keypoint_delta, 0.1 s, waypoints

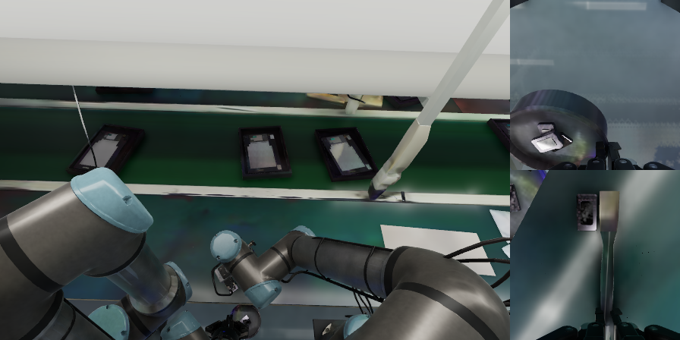R 23 916 313, 26 95 17, -55 0 83, 9. L -58 974 162, 4 82 56, -100 3 1, 6. Camera 935, 2 78 62, 100 -2 0

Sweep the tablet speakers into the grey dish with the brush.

R533500441498500505510500491 L500500500506500499494500499
